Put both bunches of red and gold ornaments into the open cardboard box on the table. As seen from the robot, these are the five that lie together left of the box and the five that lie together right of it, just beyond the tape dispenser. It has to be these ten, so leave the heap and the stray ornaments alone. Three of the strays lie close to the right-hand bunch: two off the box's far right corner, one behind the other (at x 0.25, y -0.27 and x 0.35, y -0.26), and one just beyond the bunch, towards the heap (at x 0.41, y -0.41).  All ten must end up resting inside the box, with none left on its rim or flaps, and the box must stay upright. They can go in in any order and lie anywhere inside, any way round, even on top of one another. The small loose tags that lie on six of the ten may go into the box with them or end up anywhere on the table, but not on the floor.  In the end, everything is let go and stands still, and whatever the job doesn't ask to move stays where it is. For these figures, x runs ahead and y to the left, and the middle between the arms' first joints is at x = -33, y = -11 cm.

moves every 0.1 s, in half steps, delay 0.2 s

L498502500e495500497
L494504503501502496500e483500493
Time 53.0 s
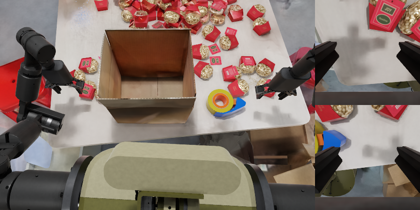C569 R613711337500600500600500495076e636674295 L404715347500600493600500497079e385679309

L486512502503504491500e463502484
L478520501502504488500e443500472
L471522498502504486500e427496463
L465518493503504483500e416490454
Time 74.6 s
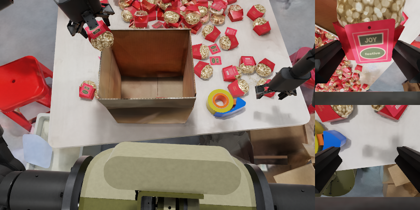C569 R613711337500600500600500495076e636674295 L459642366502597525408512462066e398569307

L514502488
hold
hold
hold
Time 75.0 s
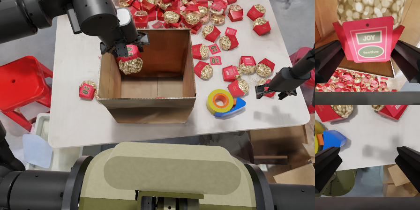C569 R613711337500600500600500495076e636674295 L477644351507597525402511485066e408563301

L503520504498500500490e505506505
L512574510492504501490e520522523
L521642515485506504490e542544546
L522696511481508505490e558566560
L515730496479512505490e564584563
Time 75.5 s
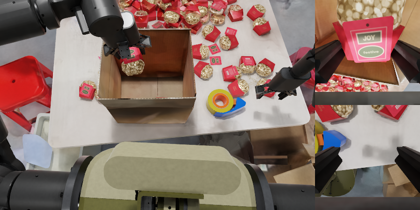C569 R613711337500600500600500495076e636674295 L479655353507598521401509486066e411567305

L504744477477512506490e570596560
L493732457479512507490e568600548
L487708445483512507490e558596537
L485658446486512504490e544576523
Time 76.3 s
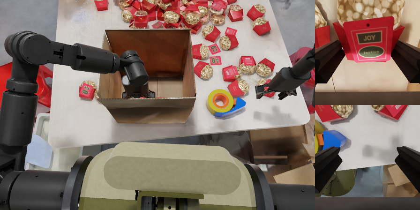C569 R613711337500600500600500495076e636674295 L478732342500600496400500500066e432597322

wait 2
L500502500
hold
L500504500
L500506500
L500506500
Le487512508
L500502500500500500514e487512508
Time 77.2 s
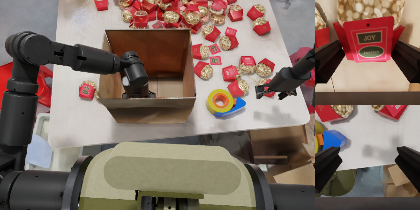C569 R613711337500600500600500495076e636674295 L478733342501600496400501501066e432598322

L500502500500502500513
L500500500500500500510
L500500500500500500505
hold
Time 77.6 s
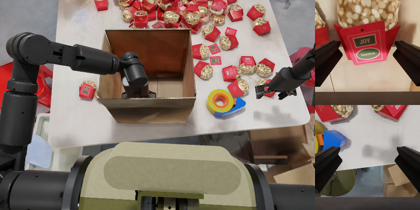C569 R613711337500600500600500495076e636674295 L478734342501600497400501501074e431599323

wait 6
L505478505499492496500e486492500
L514418522496474488500e447466500
L524340537492456475500e402438495
L529268542490446463500e363418481
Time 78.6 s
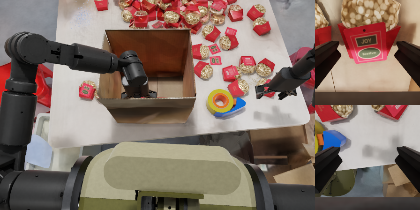C569 R613711337500600500600500495076e636674295 L479730342503600495400503496075e427597322

L523216529489448455500e342416460
L507196505488456451500e337428443
L486212478489468453500e352448434
L474270466494480462500e383470439
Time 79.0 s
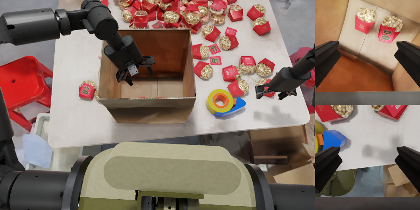C569 R613711337500600500600500495076e636674295 L484671348537593494416530455075e397582316

L477358469496490476500e429486461
L490446487499498492500e473496484
L498492498
hold
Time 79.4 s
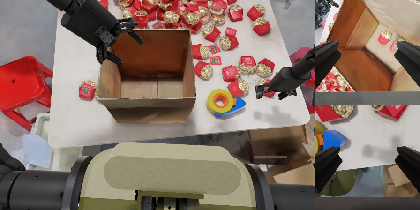C569 R613711337500600500600500495076e636674295 L481637344554584495428544447075e379576307

hold
hold
L454514528494488501500e470522503
L342558579477458506500e418570505
L256604597461438512500e384604498
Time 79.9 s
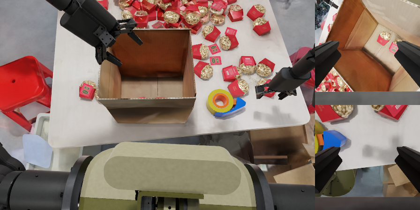C569 R613711337500600500600500495076e636674295 L479638344554584495428543445075e376578307

L285602560465448512500e407590490
L408548519485478504500e460538492
L484510501
hold
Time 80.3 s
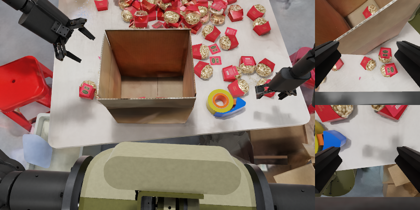C569 R613711337500600500600500495076e636674295 L440655359549587495450523416075e360593307

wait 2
L499530508499500504500e503508508
L497612519496498511500e508536525
L491704518492498515500e512570541
L487766496489504520500e517594546
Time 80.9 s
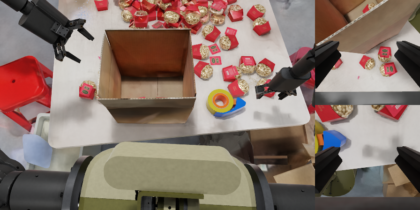C569 R613711337500600500600500495076e636674295 L439661361548588494451521415075e360596308

L488772463489508520500e521604543
L493728440490512514500e515594528
L496644450493510507500e510562515
L499556478e503524506
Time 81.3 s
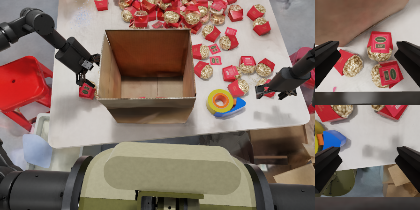C569 R613711337500600500600500495076e636674295 L437713358535593487446509416075e363613316

L499510496
hold
hold
hold
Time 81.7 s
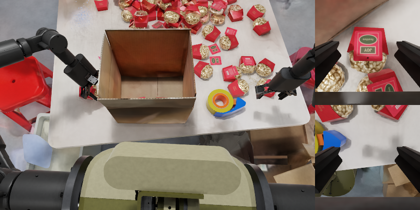C569 R613711337500600500600500495076e636674295 L436726352533593483444505418075e364620318

L506510497
L511520494
L511518494502498500500
L509518494
L508522497
L508524497
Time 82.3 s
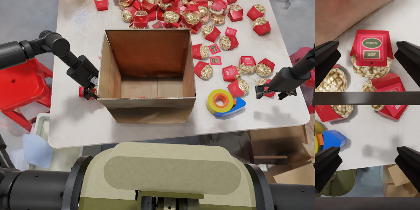C569 R613711337500600500600500495076e636674295 L439729352533593485444507418075e365621319

L507522495
L505518495
L506516497
L506516497
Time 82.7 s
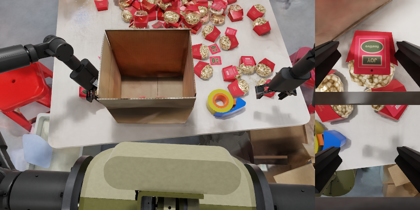C569 R613711337500600500600500495076e636674295 L440732352533593485444507417077e366623319

L504516497
L504514497498500500475
L504512499500500500475
L504516499500502500478
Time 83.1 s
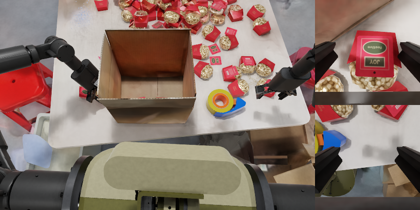C569 R613711337500600500600500495076e636674295 L441733352533593486445507417081e366623319

L508524501500502500486
L515534506
L500500500500500500500
L500500500
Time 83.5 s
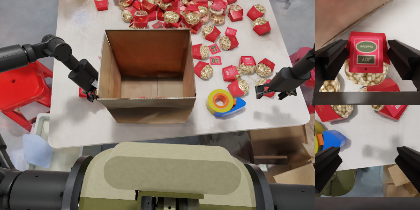C569 R613711337500600500600500495076e636674295 L440731350533593483445505417058e365622319

L504502499
hold
hold
hold
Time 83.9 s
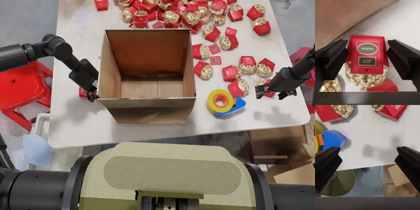C569 R613711337500600500600500495076e636674295 L440730349533593483444505417057e365622319

L500490500500500500521
L500480500500500500521
L497478507508500499516
L490478514518500499505
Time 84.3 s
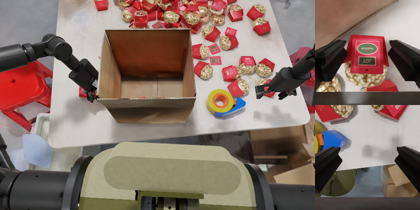C569 R613711337500600500600500495076e636674295 L440729349533593483444505417066e364621318

L492486511514500500500
L497494505
hold
hold
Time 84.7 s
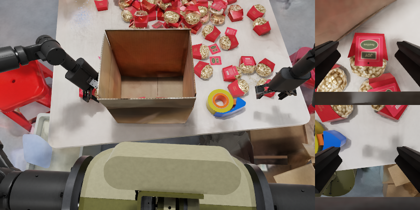C569 R613711337500600500600500495076e636674295 L439725351533594491444512418076e361619316

hold
L502508498
L505516495500498502500
L507522495
L508526497
